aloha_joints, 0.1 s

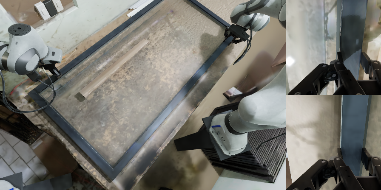R joints -19 32 -11 -115 14 146 19, 528 -868 33, 3 2 -100, 85 53 4, 36. L joints -32 29 0 -115 3 144 25, 520 255 54, 3 2 -100, 85 53 3, 36. Camera 3 1 868, 32 -20 -93, -29 -95 10
[-0.554, 0.500, 0.000, -2.015, 0.055, 2.522, 0.438, 0.41, -0.327, 0.558, -0.193, -2.010, 0.247, 2.552, 0.336, 0.41]

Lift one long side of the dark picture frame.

[-0.553, 0.515, -0.001, -2.010, 0.053, 2.532, 0.440, 0.01, -0.327, 0.573, -0.192, -2.005, 0.248, 2.565, 0.338, 0.01]
